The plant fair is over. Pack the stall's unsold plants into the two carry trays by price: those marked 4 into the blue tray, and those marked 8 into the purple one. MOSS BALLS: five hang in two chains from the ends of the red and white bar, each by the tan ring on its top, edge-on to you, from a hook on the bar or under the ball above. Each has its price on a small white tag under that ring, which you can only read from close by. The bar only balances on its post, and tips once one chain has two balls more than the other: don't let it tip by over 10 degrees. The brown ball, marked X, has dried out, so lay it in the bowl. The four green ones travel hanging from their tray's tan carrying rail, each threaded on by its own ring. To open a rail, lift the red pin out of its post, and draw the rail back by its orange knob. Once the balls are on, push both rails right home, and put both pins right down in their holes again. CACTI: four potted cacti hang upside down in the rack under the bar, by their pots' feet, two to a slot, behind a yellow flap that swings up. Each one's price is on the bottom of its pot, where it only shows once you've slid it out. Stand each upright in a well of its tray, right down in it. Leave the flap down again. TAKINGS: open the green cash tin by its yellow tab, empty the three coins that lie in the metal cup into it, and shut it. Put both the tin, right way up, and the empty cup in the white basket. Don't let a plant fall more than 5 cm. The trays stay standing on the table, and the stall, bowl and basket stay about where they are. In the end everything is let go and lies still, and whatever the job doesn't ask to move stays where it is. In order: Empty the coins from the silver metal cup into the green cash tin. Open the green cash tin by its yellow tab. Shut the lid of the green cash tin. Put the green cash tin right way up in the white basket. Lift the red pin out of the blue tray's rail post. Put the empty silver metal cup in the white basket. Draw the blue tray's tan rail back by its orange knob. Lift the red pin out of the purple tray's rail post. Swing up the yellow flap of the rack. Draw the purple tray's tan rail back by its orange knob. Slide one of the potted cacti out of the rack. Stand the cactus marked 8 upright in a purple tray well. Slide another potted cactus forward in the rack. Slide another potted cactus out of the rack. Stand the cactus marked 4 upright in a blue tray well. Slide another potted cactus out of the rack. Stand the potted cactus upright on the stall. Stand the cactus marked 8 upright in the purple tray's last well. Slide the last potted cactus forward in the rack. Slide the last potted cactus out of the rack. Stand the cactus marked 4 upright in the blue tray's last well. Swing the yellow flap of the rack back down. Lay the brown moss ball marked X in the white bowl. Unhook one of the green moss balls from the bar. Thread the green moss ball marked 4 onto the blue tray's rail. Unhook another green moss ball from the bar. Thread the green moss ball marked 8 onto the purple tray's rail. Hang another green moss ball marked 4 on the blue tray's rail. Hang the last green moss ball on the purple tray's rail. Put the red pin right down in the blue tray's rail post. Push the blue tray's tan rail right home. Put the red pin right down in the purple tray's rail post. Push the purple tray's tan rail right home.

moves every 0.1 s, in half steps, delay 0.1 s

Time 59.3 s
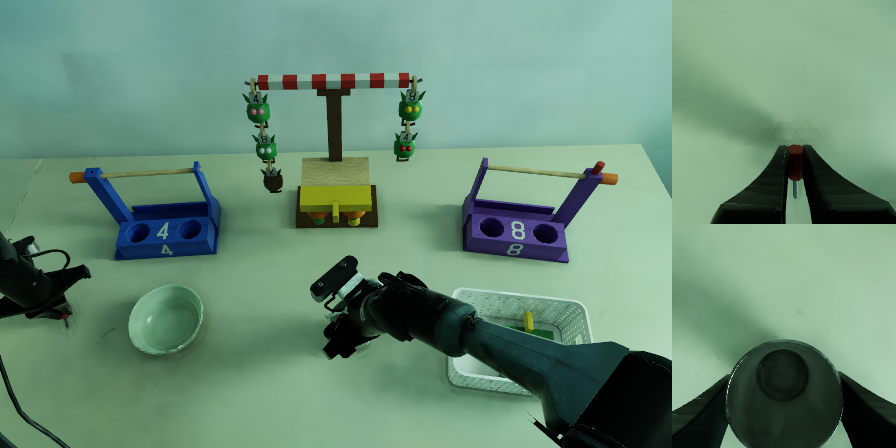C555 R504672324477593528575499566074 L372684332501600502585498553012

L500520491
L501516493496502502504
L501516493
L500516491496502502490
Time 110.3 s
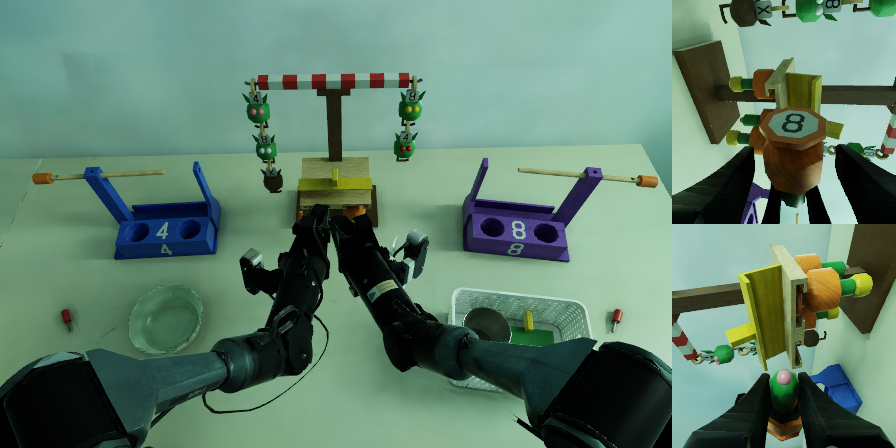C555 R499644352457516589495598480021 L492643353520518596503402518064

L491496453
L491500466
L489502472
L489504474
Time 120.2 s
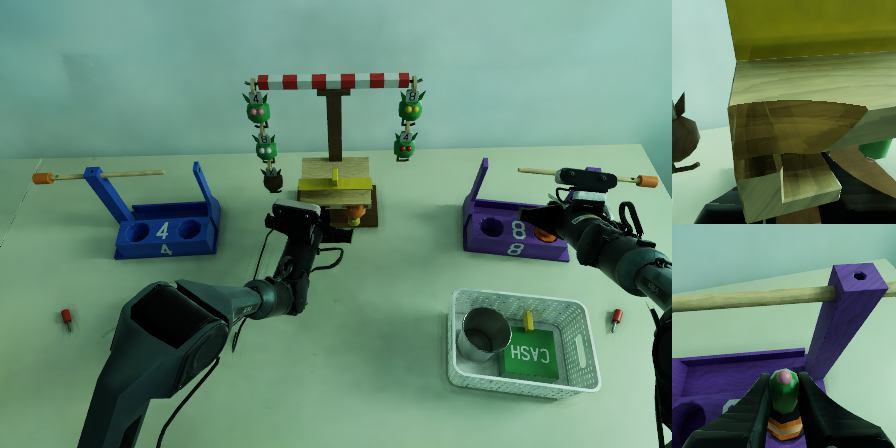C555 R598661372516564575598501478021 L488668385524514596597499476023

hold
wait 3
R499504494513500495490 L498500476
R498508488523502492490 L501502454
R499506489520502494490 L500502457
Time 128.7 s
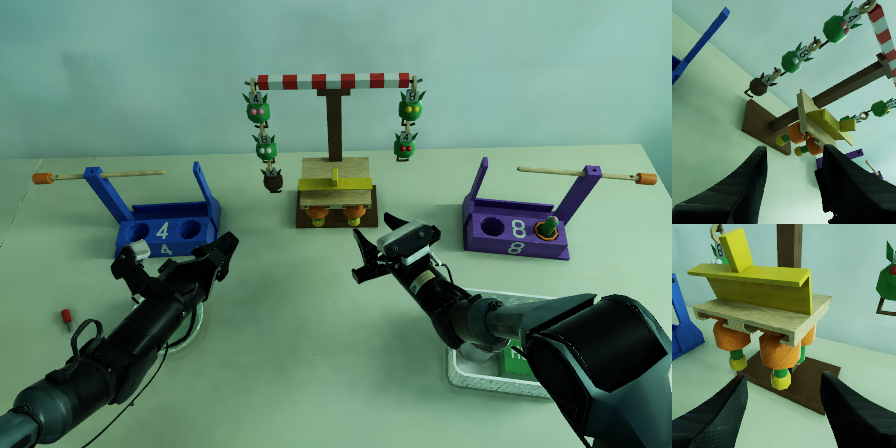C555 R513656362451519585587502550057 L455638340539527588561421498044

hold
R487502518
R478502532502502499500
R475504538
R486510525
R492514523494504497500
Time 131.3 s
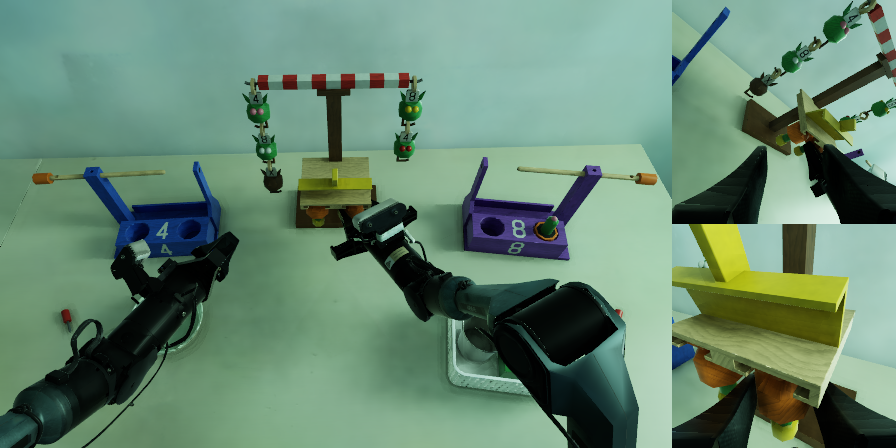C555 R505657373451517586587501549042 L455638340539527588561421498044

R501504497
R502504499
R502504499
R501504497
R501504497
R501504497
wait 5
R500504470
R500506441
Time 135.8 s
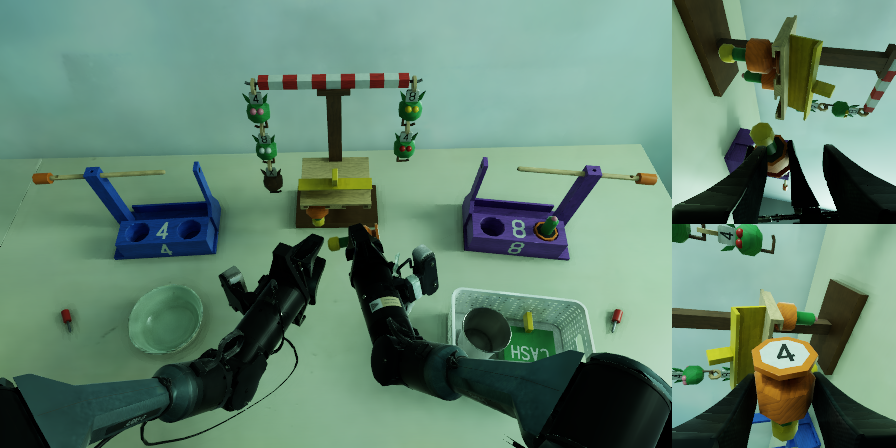C555 R507649349480525595515596478042 L491641340546514588496402518044

R491460514507508521490
R492464511510504510490
R492466511510502506490
R492466511509502504490
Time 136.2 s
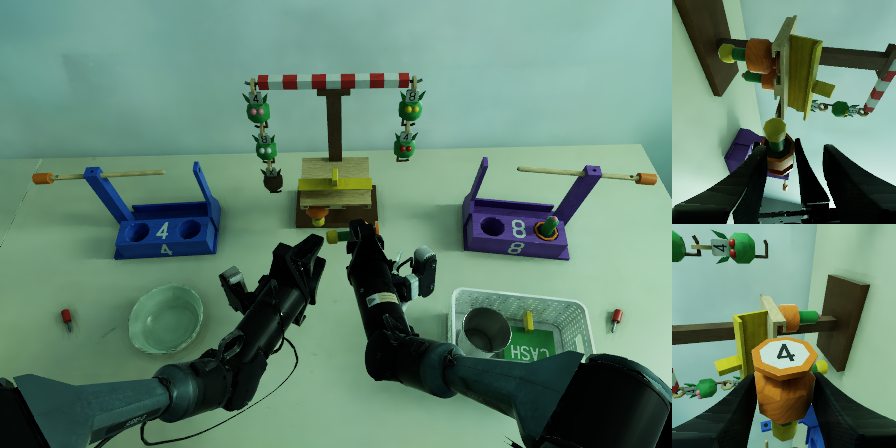C555 R507648350482525595504597476042 L491641340546514588496402518044

R494466510511502503490
R496472509510500502490
R498480505507500501490
R500484504
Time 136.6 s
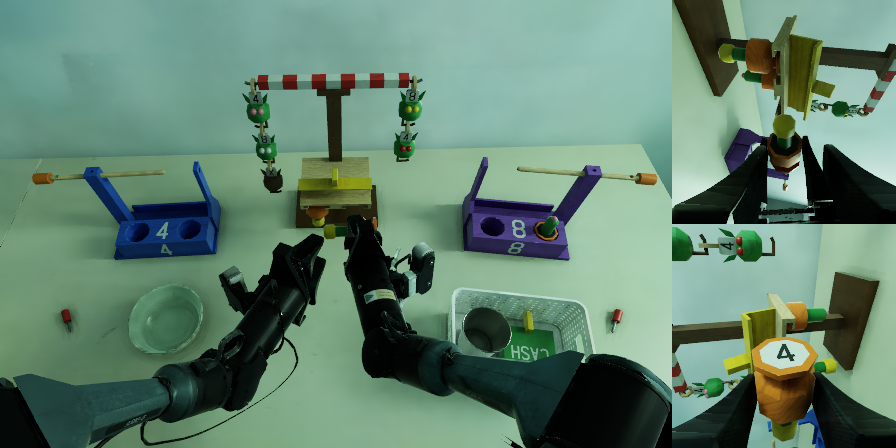C555 R506645351482522596502597477042 L491641340546514588496402518044

R499488503
R498492501
R500494500
hold
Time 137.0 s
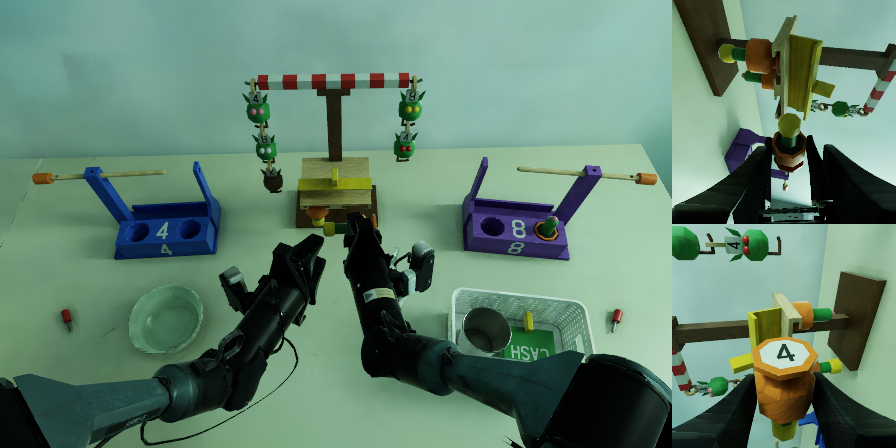C555 R505644351481521596502598479042 L491641340546514588496402518044

hold
hold
hold
hold
hold
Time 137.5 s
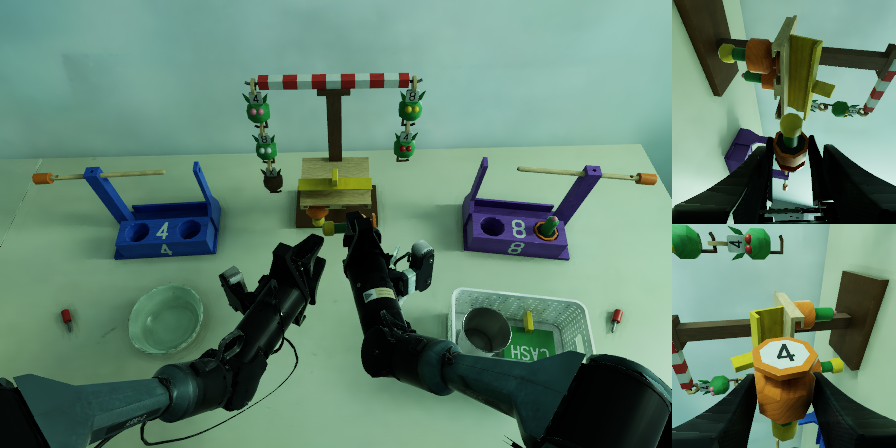C555 R505644351481520596502598480042 L491641340546514588496402518044

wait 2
L506502520
L512504535499498503500
L513506541
L509508529
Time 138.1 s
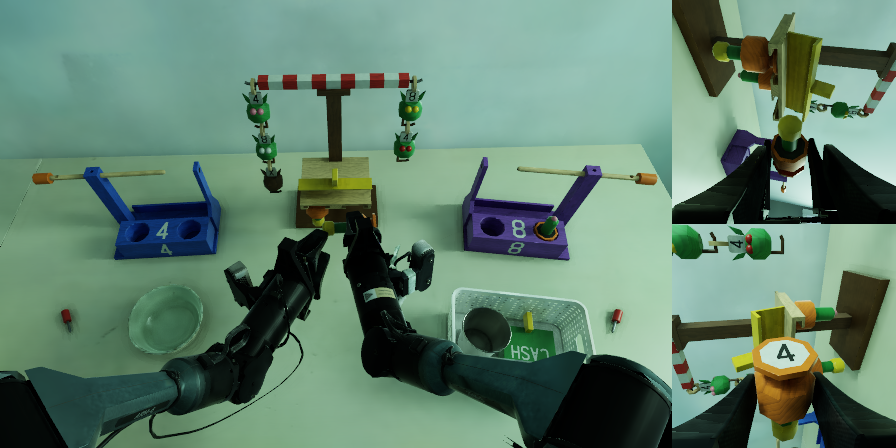C555 R505643351481520596502598480042 L493641343546513588495402517044

L504510525
L505510522497498504500
L505510522
L504510520
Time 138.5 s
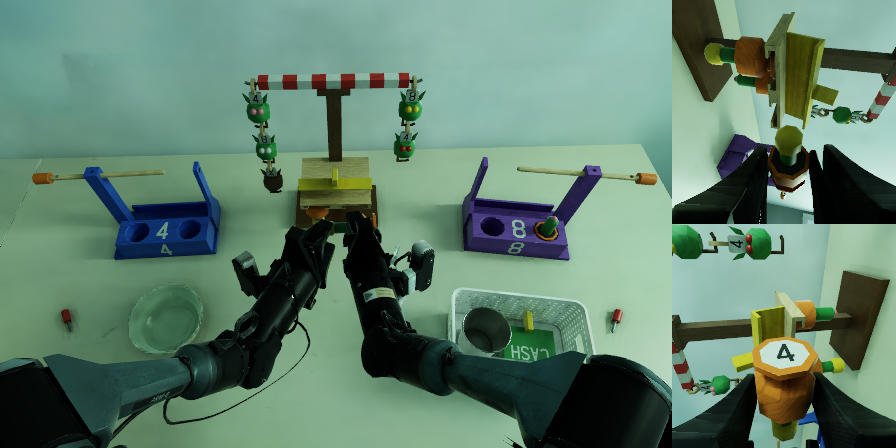C555 R505643351481520596502598480042 L495641347545513588495402517044

L501510520
L500510521
L501508520
L501508515
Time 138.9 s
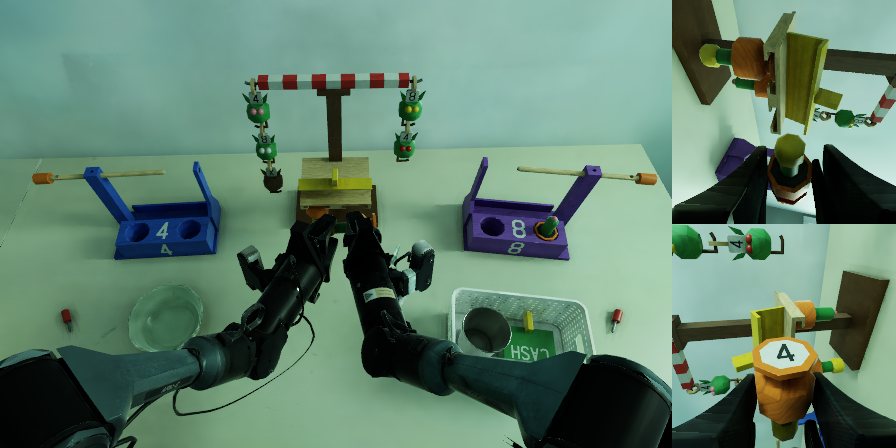C555 R505644351481520596502598480042 L496642350544513589495402517044

L500508509
L498506505
L497506504
L497506504
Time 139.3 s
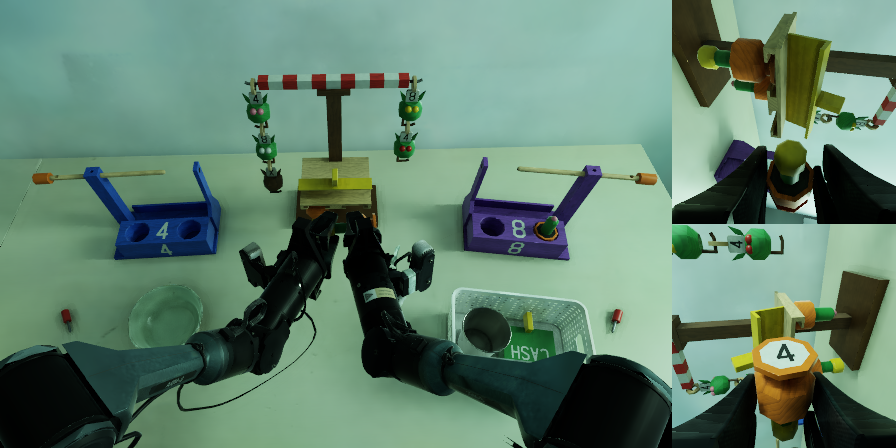C555 R505644351481520596502598480042 L496643351544514589495402518044

L498504501
hold
L500502500498500501468
L500500500500500500468
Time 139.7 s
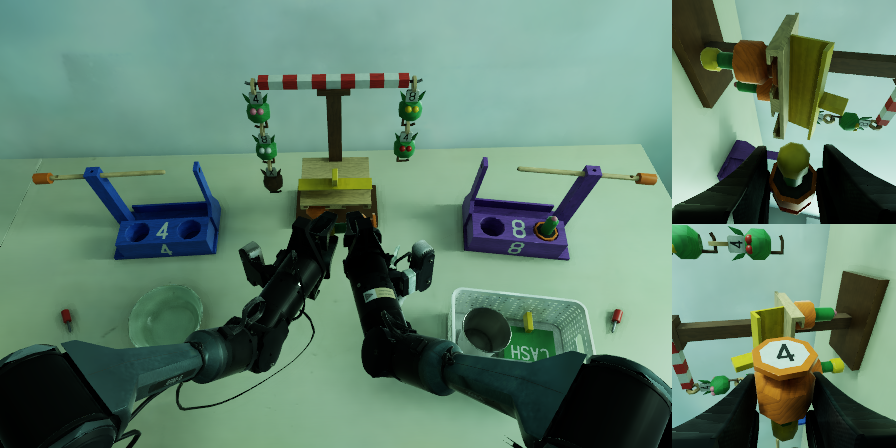C555 R505644351481520596502598480042 L496643351544515588497402518037

L500498500500498500483
L498498501500498500490
L498498501500500500490
L498498501500500500490
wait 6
R500500500500500500522
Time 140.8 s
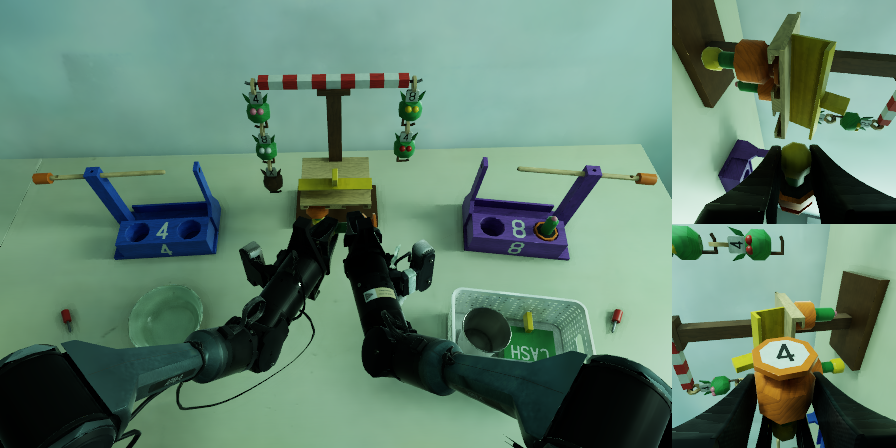C555 R505643351481520596502598480042 L496643351545515588497402519023

R500500500500500500522
R497500499500500500514
R497500499 L502496499
R500500500 L502494499
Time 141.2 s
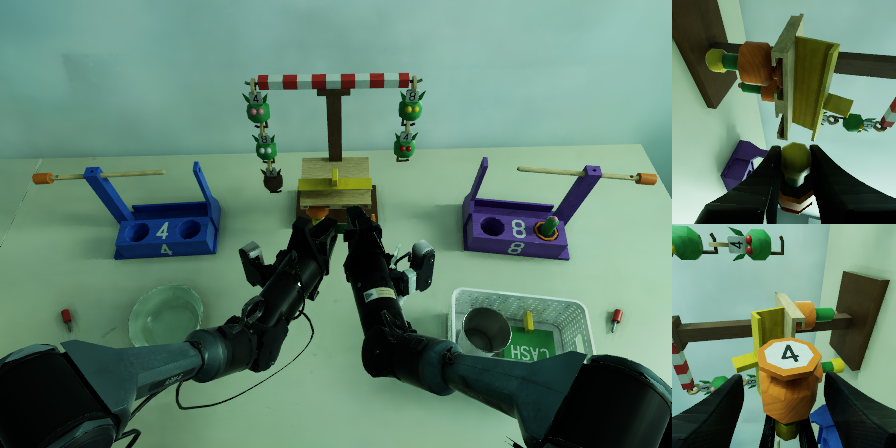C555 R505643351481520596502598480063 L496644351544517588497402520023

R500502500 L502494499
L502496499
L502496499
L500496500
R502498478 L500496500
R506494460 L500496500
R507492453
R507496467
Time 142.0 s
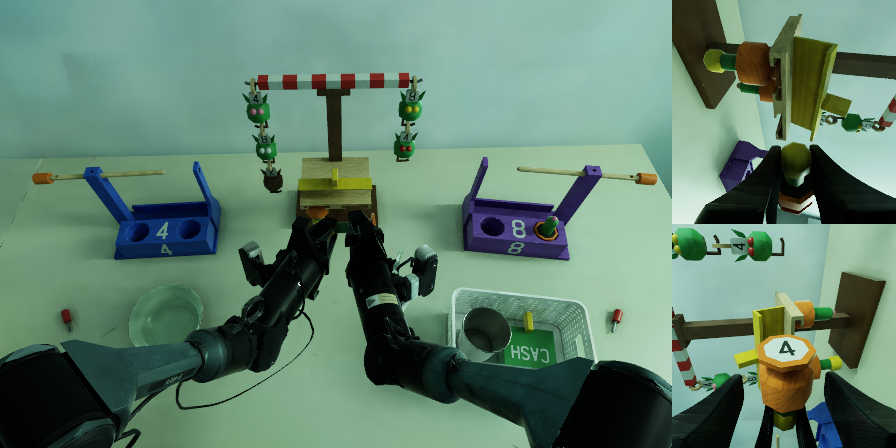C555 R506643348481520596502598480063 L496644351544516588497402519023

R508498473
R506498474
R507498476
R506498477
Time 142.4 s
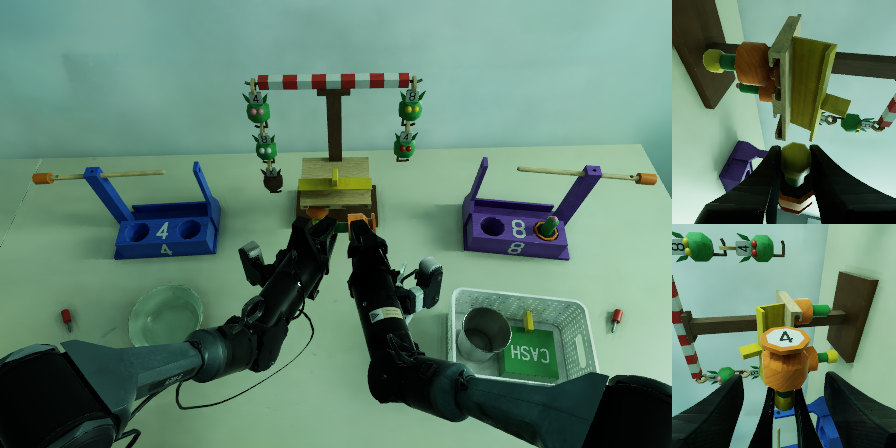C555 R507642343481520596502598480063 L496644351544516588497402519023

R507498478
R505500479
R506500481
R507500483
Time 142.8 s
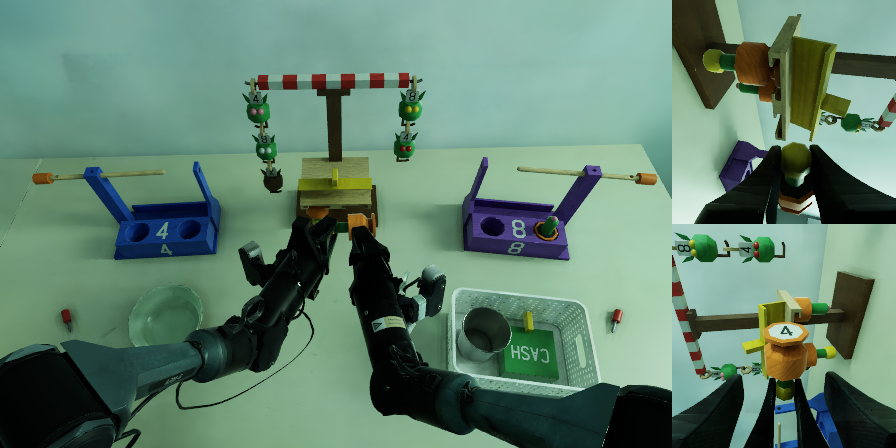C555 R507641340481519596502598481063 L496644351544516588497402519023

R505500488
R503502494
R503502496
R503502496
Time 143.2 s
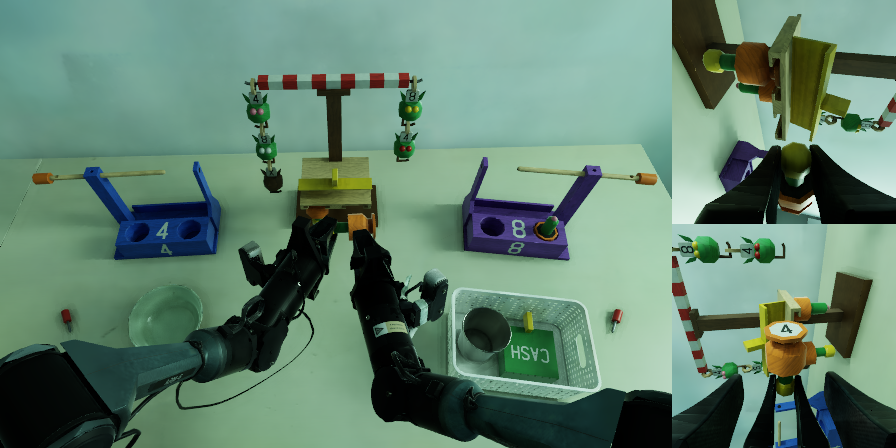C555 R508641339481519596502598481063 L496644351544516588497402519023

R503502496
R503502496
R503502496
hold
hold
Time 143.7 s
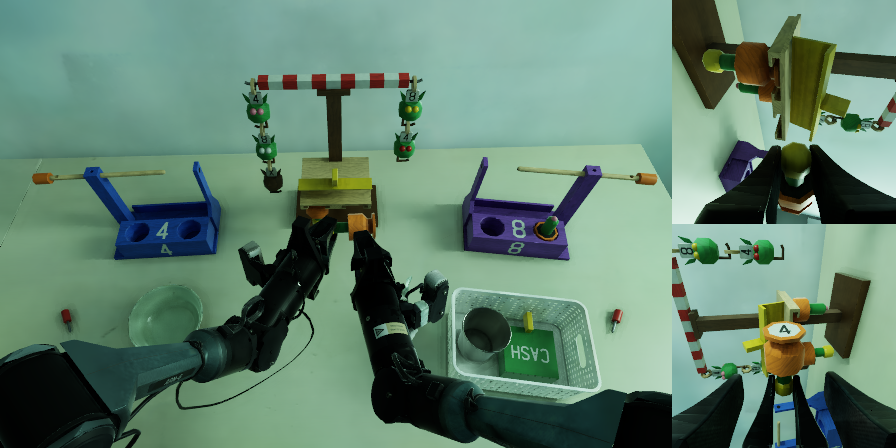C555 R508641338481520596502598480063 L496644351544516588497402519023

hold
hold
R494506506501500486494 L470498503501498515490
R488510511504498473494 L438496503503498528490
R487510514504498473500 L437502502503498530490
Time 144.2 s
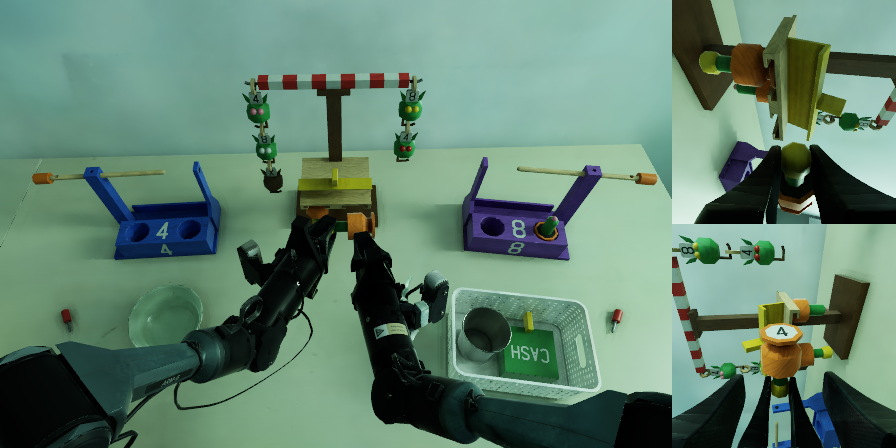C555 R508641338482520596505598481060 L494642352543515589500402517023

R482514517504498469500 L428510502498498535490
R480516518504498464500 L427512498498500539490
R483514516504498469500 L439512496498500535490
R482514517505498468500 L431510498499500537490
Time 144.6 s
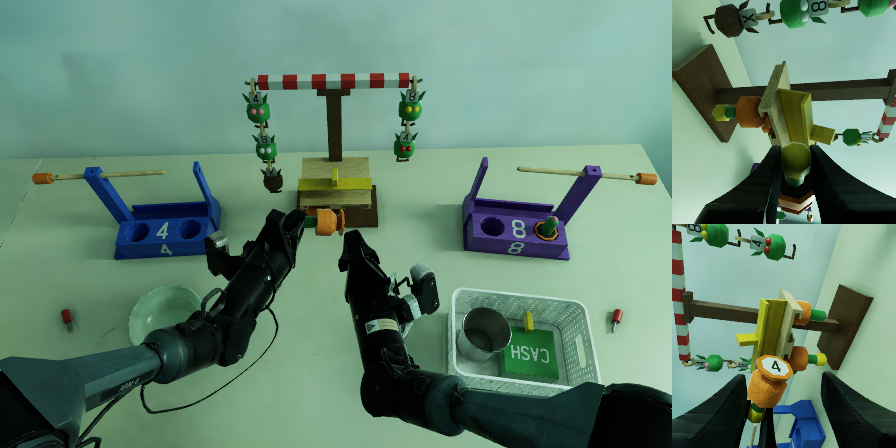C555 R506642340484521596523596483058 L481640353538520590516402515023

R481516519506498465500 L425510499498500539490
R482514517504498469500 L436512498496500536490
R482516517503498467500 L433512497497500538490
R482516517504498464500 L426512497497500540490
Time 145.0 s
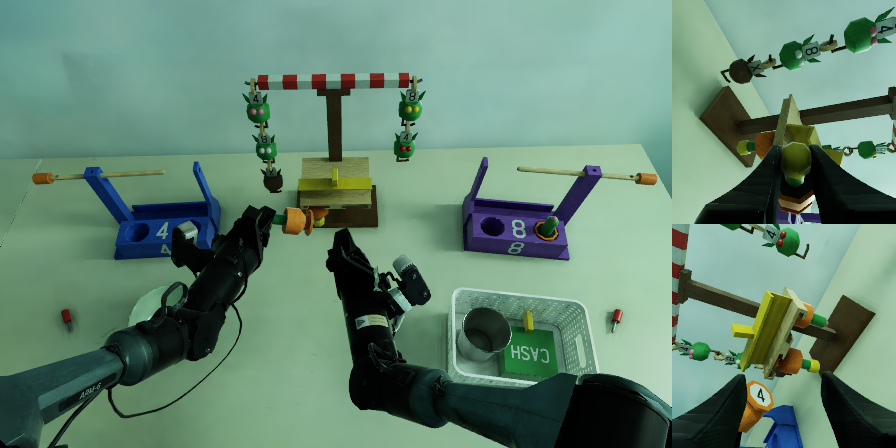C555 R504644343486521597540590487058 L469639353532525591533407514023

R483516516504498469500 L435512496496500536490
R482516517503498467500 L430514501495498537490
R481518519504498464500 L426514501494498540490
R482516517504498469500 L436516500494500535490
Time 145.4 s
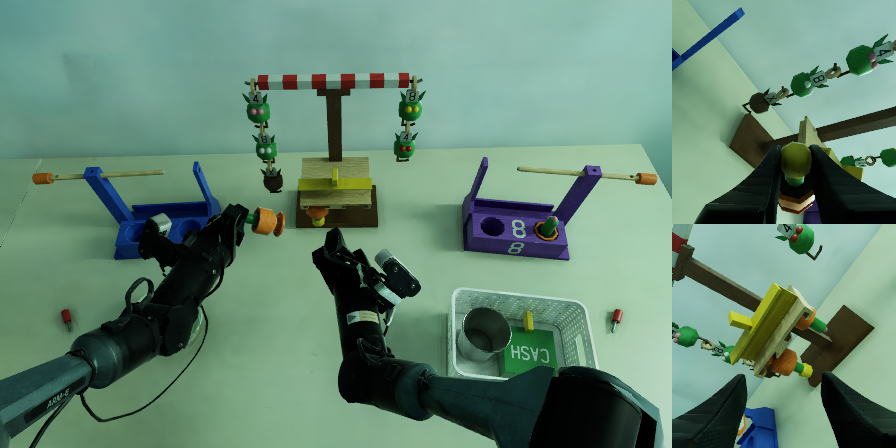C555 R502645345488521597557582489058 L457638354525530592550415514023

R482518517503498467500 L434518504492500536490
R481518519504498464500 L428520509489500540490
R483516516505498470500 L441520509491500534490
R482516517504498469500 L438518515489500535490
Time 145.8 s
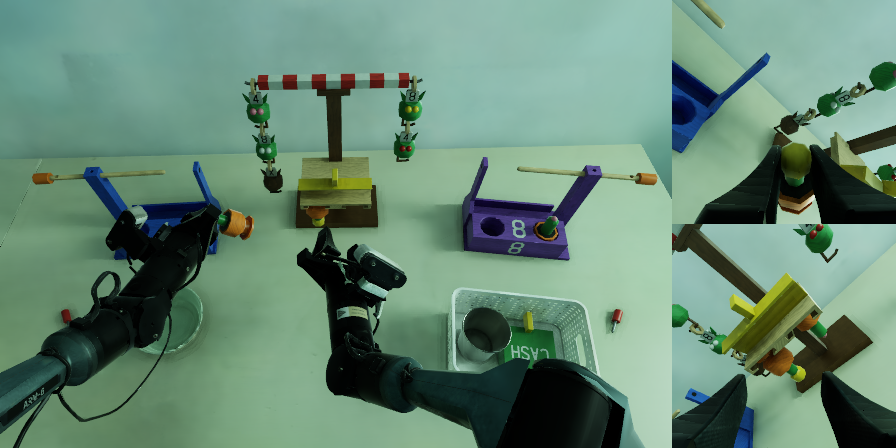C555 R499647347491521597571569492058 L445640355517537591565426518023

R481516519504498464500 L432516521488500538490
R482514517502498470500 L444516518490500532490
R482516517503500467500 L440524523487502534490
R480518518504500464500 L433534527483502536490
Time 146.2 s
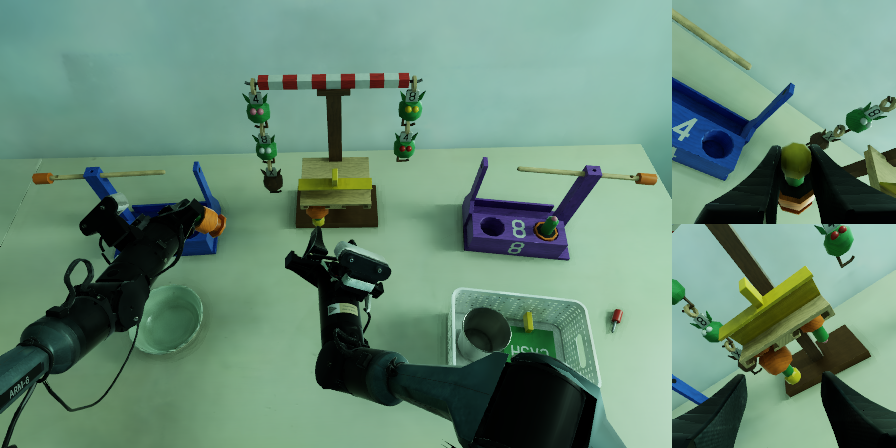C555 R497649350493520598583556494058 L435640358509541591577440520023

R483516516502498470500 L444534523482502530490
R483518516501498468500 L440536523481504533490
R481518519502498465500 L433536527479504536490
R482516517502498470500 L442534522482504530490
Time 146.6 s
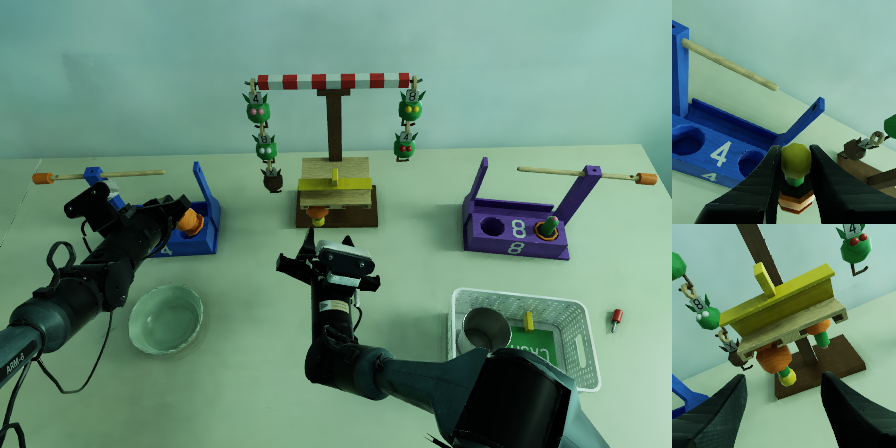C555 R495650352496520598592539496058 L424642363502548588587456522023

R482518517504498469500 L437536522480504531490
R480518518502498465500 L432538525478506532490
R483516516502498470500 L442534522479506529490
R483516516501500472500 L441534520478506527490
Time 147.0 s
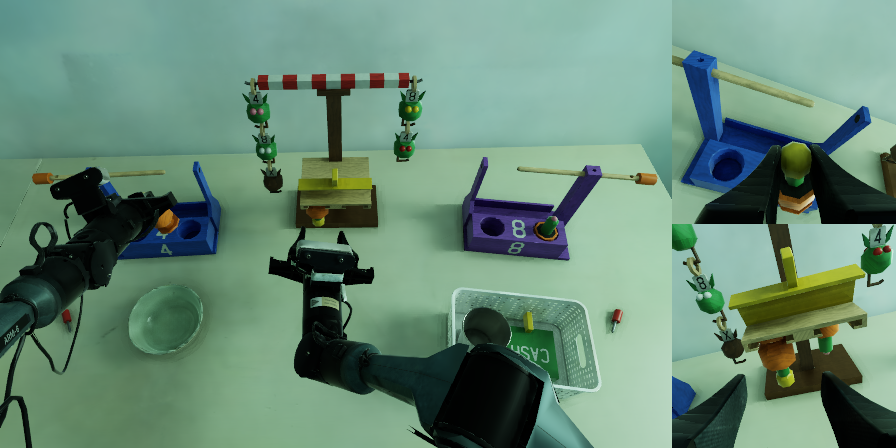C555 R492652354498519598598521498058 L414645367495554584594473523023

R485516515502500474500 L444534518480506526490
R485514515502500474500 L446532518481506524490
R486514512502498478500 L455530513484506520490
R491510509500500487500 L465534512485504515490
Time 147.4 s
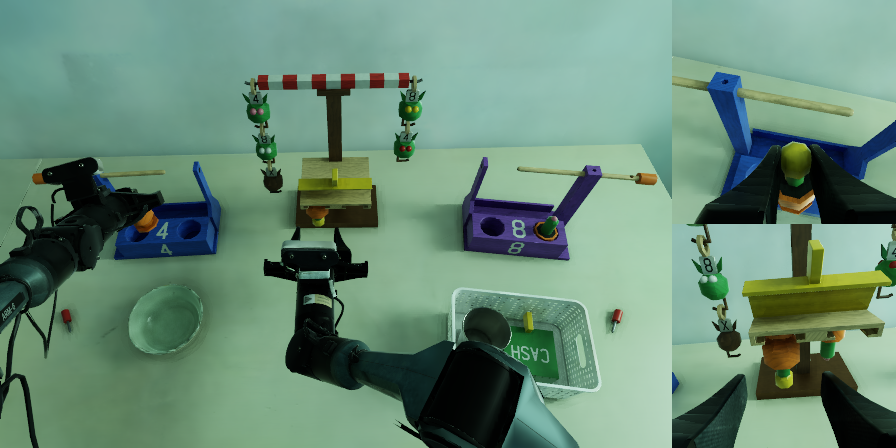C555 R490654356500518598600506499058 L405647370490559580597489521023

R494508506 L475536509487502509490
R496506505 L480536506488502504490
R495506503 L482534505490500503490
R495506503 L482530505490500503490
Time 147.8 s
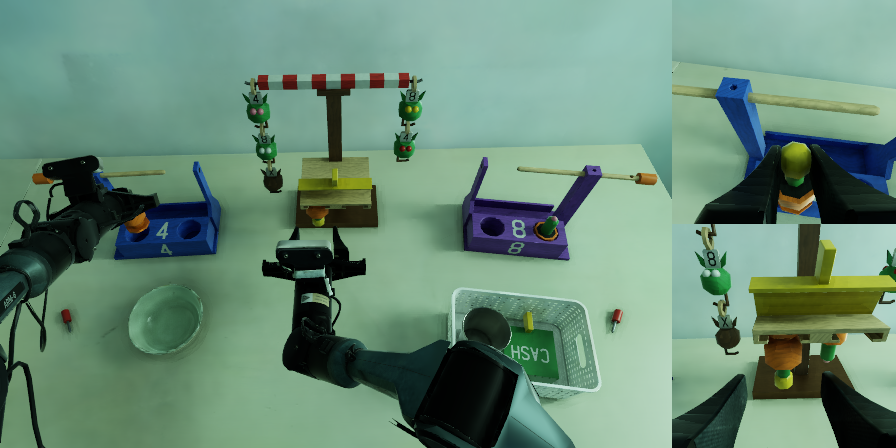C555 R489654357501518598600501499058 L402650372488561578598496518023

R495508503 L485530506492500502490
R496506502 L485530506492500502490
R498504501 L488528502492500502490
L490522503494500501490
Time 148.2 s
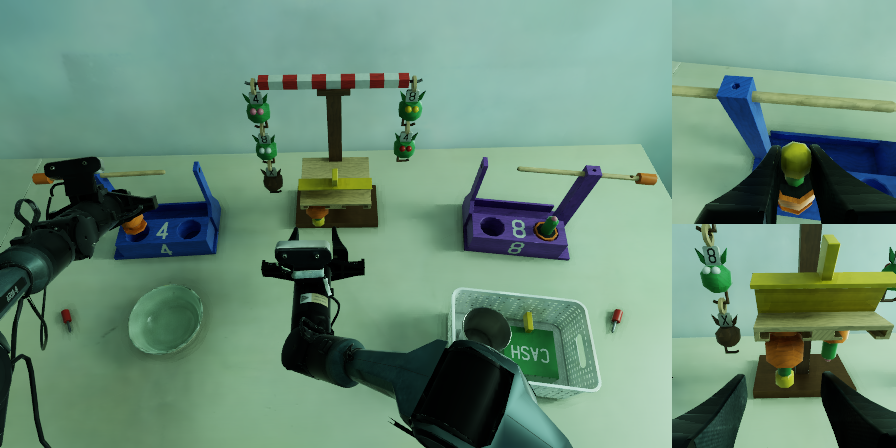C555 R489655357501518598600501499058 L400652373487563577598499517023

L494518501495498498490
L496516500495498498490
L495516498495498498490
L495516498495498498490
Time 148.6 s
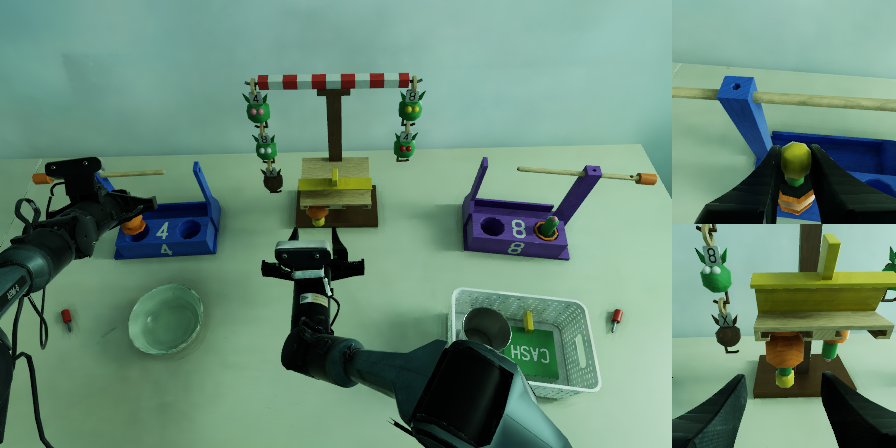C555 R489655357501518598600501499058 L399653374487563577599500517023

L496514497
L496510497
L499506498
hold
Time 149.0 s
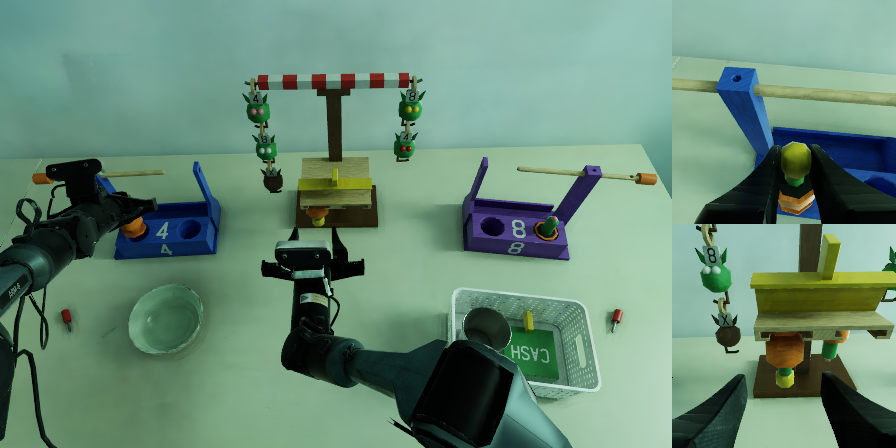C555 R489655357501518598600501499058 L399655373487564575598499518023

hold
hold
R500502521 L500516500499498498490
R502506542 L500530500
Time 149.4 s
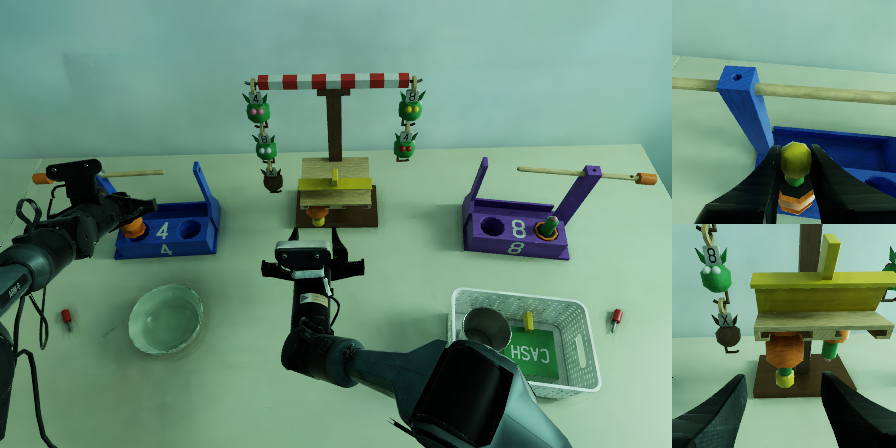C555 R489655357501518598600501499058 L399655373487565575598499518023

R503508557 L498526501
R505510561 L500516500
R502508546 L499506498
R500506538 L499504503
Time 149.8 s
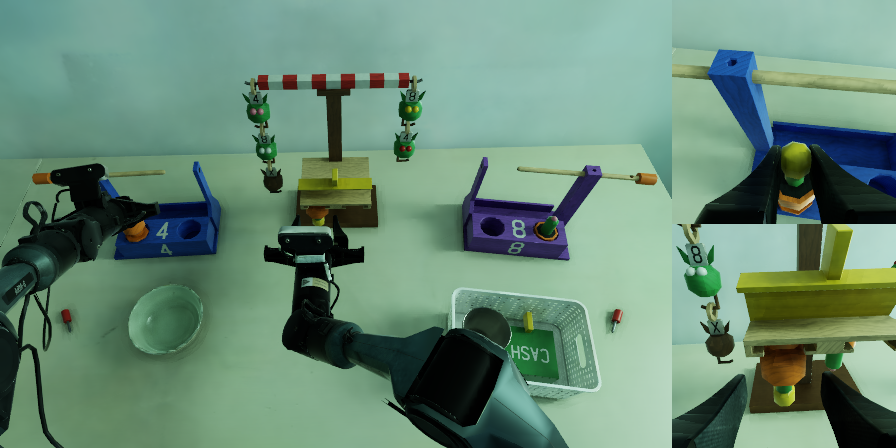C555 R489656365502518598600503497058 L398658374487566574598499519023

R499506532 L498504505
R500504530 L499504507
R501504527 L500502509
R500504525 L500502509
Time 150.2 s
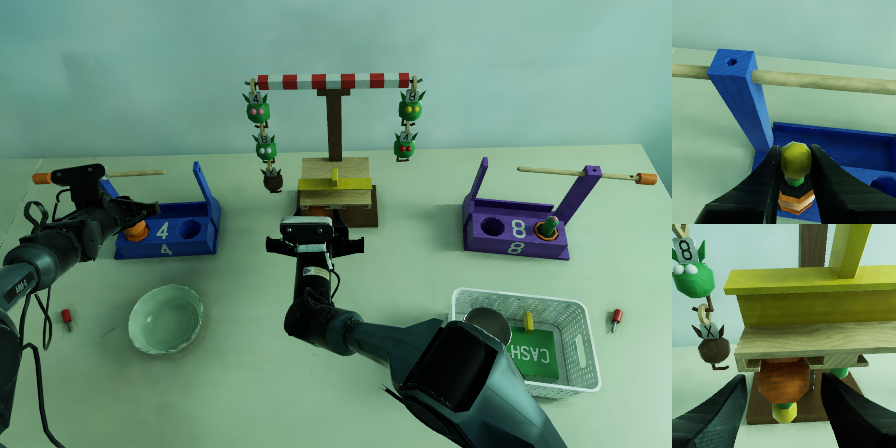C555 R490657370502518598600503498058 L398659374487566574598498519023

R500502521 L499502507
R500502513 L500500504
R500502509 L500498504
R499502507 L501504502
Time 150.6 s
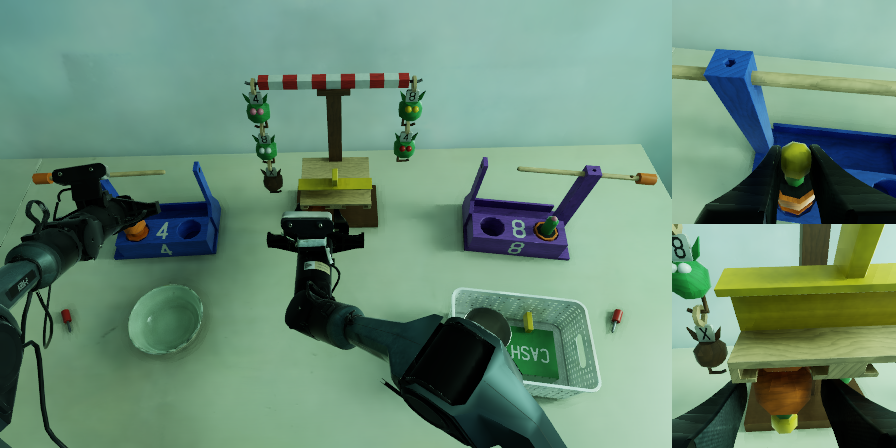C555 R490658372502518598600503498058 L398659375487566574598499519023

R499500507 L503510501
R499500507 L503510501
R500500504502498499475 L502508499
R501500502502500499475 L502506499
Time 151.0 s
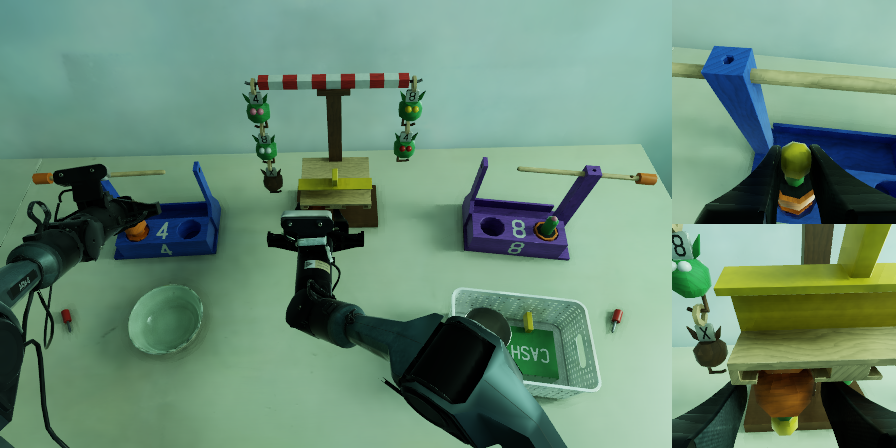C555 R489658373501519598600502498052 L398660375487566574598499519023

R500500500500500500488 L502504499
R502500499500500500493 L504504498
R502500499500502500493 L502504499
R502500499501502502494 L502502499
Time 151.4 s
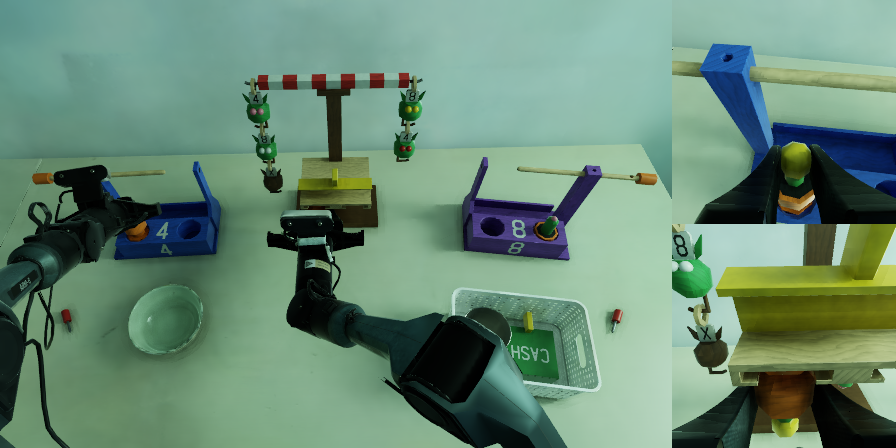C555 R489658373501518598600502499040 L398660375487565575598499519023

hold
hold
hold
hold
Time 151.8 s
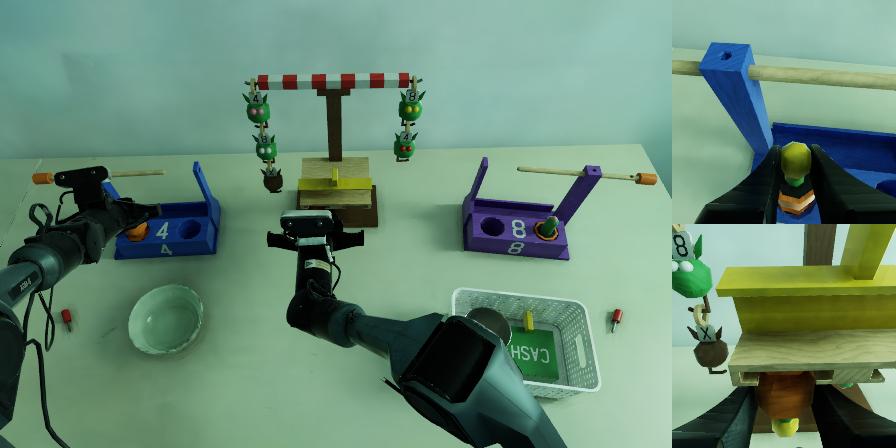C555 R489658373501518598600502499040 L398661375487565575598499518023

hold
hold
R500502470 L501504493512500501490
R499502439498500501490 L501508486522500502490
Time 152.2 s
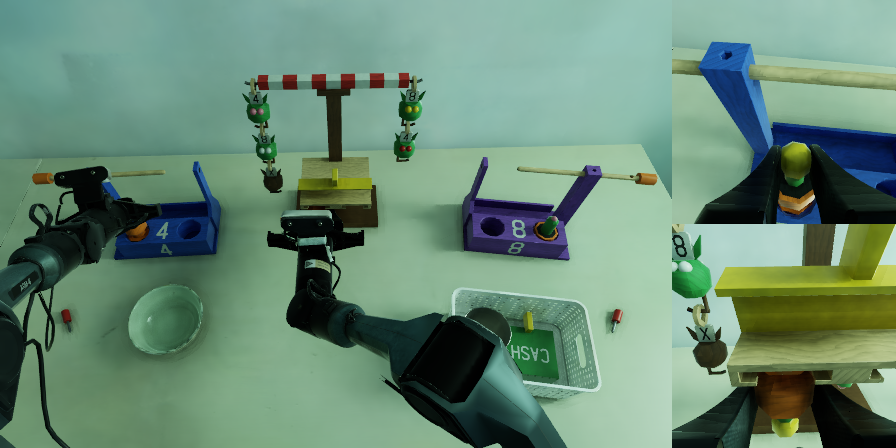C555 R490658373501518598600502498040 L398661375487565575598499518023

R499502444 L502504487520500503490
R496504432497498499504 L502508487521498505490
R498504424 L501514486523498506490
R502504440498500501490 L501512488519498506490
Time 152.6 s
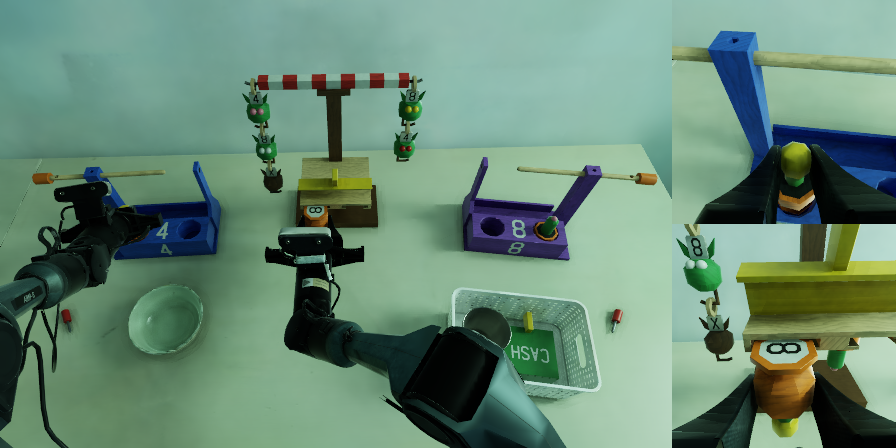C555 R489658364501517599600501498040 L398662373485554583598498519023

R501502463 L501526493511500503490
R501490486499500503504 L501540497
R513478495500502518500 L499538498
R517472493500502534490 L501536497
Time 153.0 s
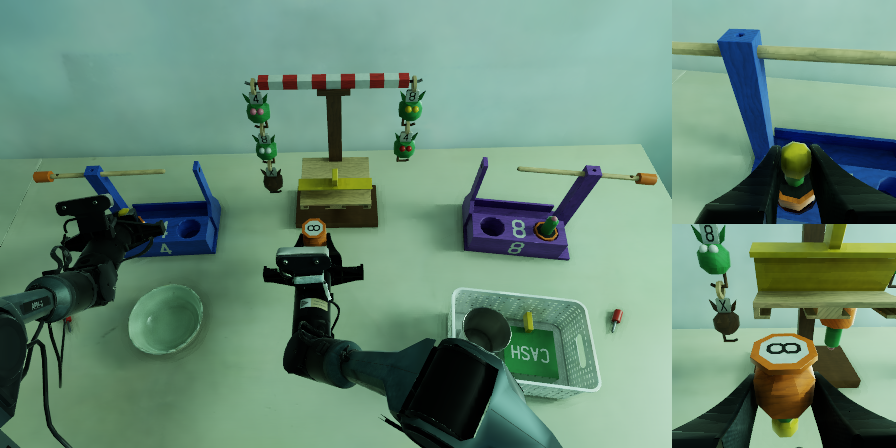C555 R489660357500519598600501499040 L398663372484546587598498519023

R521468493499502546490 L503524496
R520468496500500550504 L504512495
R518470495498500551500 L504510495497502499522
R516472496498498551490 L504510495497502499522
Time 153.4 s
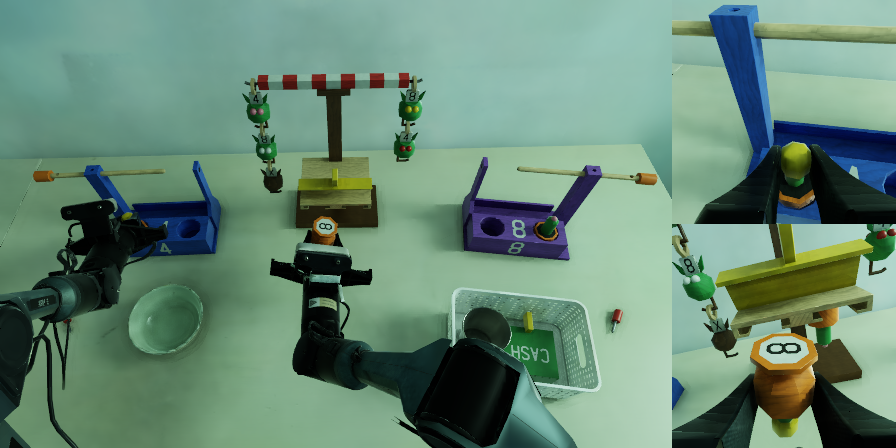C555 R492657356499519598597525496040 L398666372484547587598498519027

R515472494497498549490 L503508496498502501513
R517472493497498549504 L502504499
R517472493495498550500
R517474493495500550490
